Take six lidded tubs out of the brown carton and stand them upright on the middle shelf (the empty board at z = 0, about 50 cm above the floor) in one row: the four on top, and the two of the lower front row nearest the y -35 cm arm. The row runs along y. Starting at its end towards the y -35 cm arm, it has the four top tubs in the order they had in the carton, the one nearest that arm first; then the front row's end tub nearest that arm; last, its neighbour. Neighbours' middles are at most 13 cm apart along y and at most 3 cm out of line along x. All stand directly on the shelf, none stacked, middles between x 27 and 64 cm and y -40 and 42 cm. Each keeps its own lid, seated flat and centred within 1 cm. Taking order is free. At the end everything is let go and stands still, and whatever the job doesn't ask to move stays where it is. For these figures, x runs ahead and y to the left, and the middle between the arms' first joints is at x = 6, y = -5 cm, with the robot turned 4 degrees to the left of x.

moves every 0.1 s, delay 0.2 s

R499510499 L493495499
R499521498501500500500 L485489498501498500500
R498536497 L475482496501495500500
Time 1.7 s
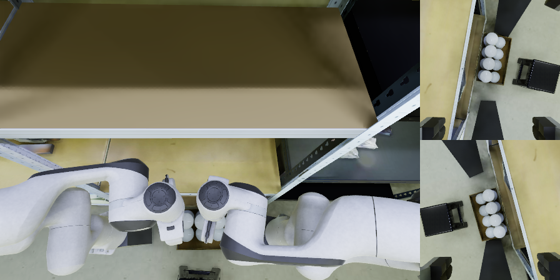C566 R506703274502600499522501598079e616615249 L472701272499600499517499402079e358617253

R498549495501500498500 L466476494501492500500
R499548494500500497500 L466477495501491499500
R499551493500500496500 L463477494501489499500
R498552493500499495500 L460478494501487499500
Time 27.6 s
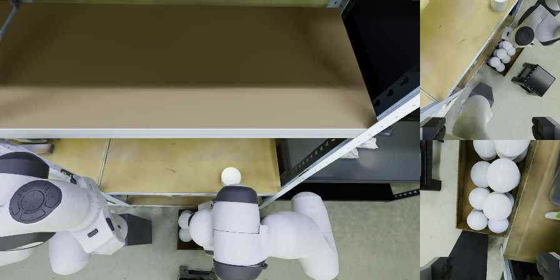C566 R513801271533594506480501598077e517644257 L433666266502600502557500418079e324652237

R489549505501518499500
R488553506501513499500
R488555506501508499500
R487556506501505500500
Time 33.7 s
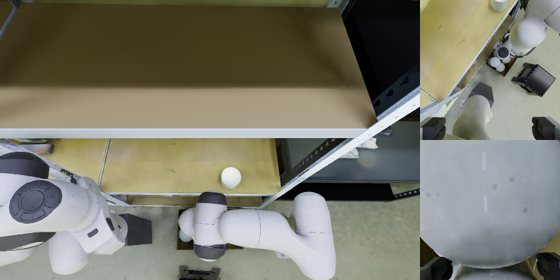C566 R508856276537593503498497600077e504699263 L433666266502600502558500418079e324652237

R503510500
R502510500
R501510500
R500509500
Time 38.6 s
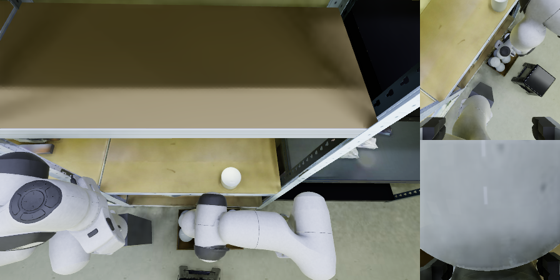C566 R511859276536593505498496600077e504702262 L433666266502600502558500418079e324652237

hold
hold
hold
hold
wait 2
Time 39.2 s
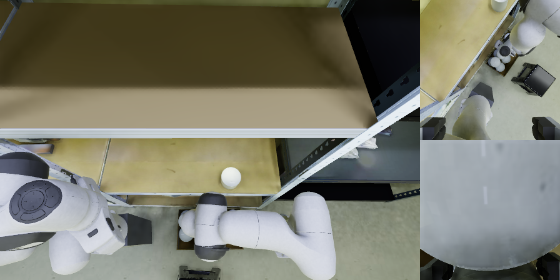C566 R511859276536593504498496600076e504702263 L433666266502600502558500418079e324652237

hold
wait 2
R501494500500500500490
R501487500
R502473500
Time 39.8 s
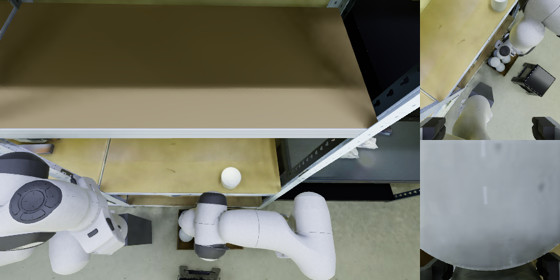C566 R511859276536593504498497600076e504702263 L433666266502600502558500418079e324652237

R502458500
R503438499499500501490
R503422498
R505412496498500501490
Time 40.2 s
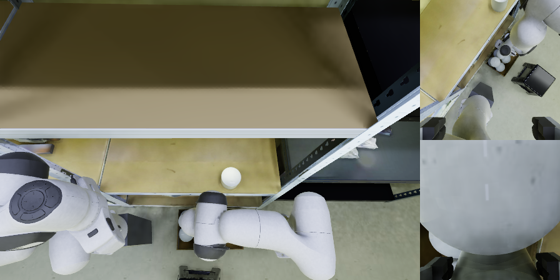C566 R511855276536593503498497600076e504697263 L433666266502600502558500418079e324652237

R506428497
R509427495
R511425493499498500490
R513419491499496500490
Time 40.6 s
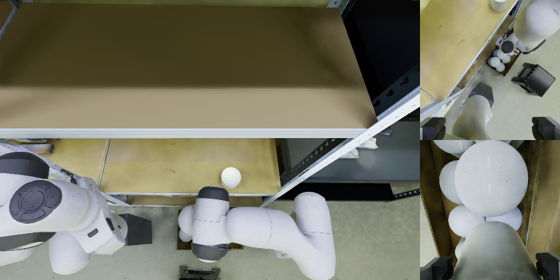C566 R510835275534594502498499600076e505678264 L433666266502600502558500418079e324652237

R509412491499492499490
R508430493500492499490
R506428494501490498490
R501426497502488498490
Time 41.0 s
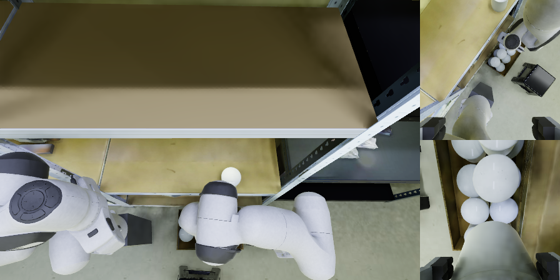C566 R511819273532595501495501600076e508662263 L433666266502600502558500418079e324652237

R496420501502485497490
R488415504502484497490
R483412505502484498490
R481412507502484498490
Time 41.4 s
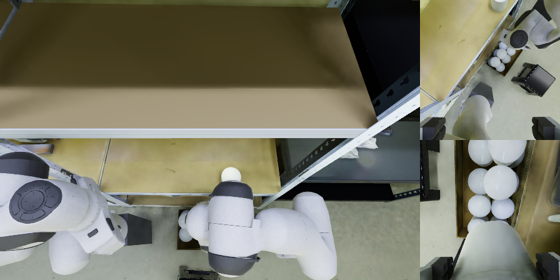C566 R507799272532595505481501598076e519642259 L433666266502600502558500418079e324652237

R482414508502484499490
R484416512502484499490
R485419517502484499490
R490425528502484498490
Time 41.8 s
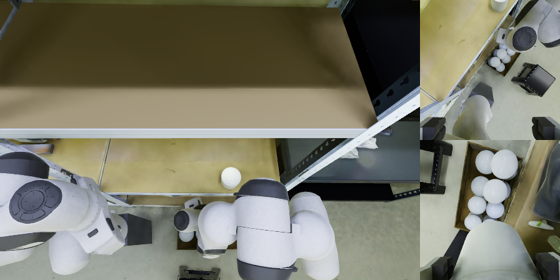C566 R498776275531595511465501594076e535626257 L433666266502600502558500418079e324652237

R492431538502484498490
R497446545502485498490
R501459548501487498490
R505470549501489498490
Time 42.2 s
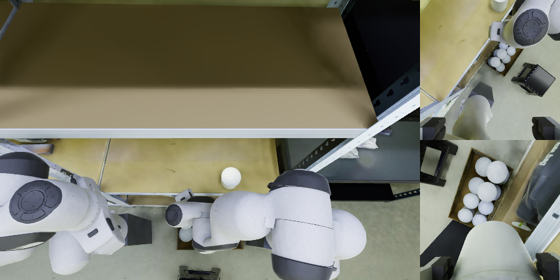C566 R494759282528595515452500587076e548617259 L433666266502600502558500418079e324652237

R506481535502492498490
R506488535502493498490
R506492537502493498490
R506494544502492498490
